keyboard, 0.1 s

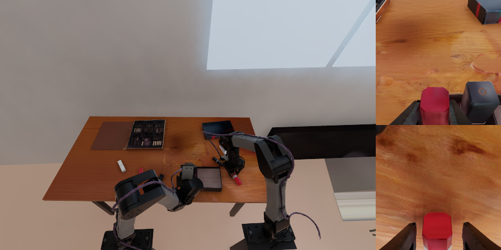R 255 865 406, 15 94 -30, 89 0 45, 36. L -2 817 408, 4 36 93, 100 0 -4, 21. Camera 884, 0 75 67, 100 0 0

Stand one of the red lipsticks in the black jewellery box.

L> x21
